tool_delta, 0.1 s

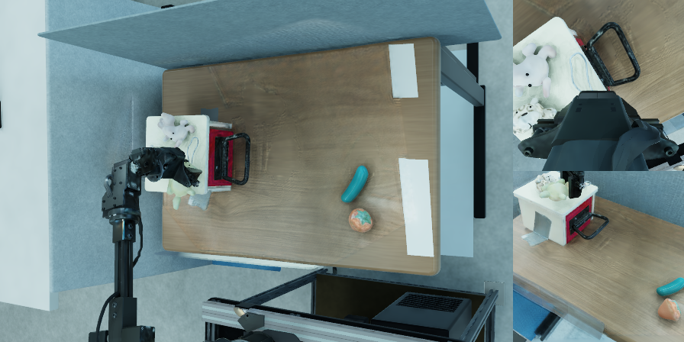R -592 778 1, 0 100 0, 84 0 -54, 27. Camera 913, -50 87 0, 87 50 0

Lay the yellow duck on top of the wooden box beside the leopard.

R497496522500500499494
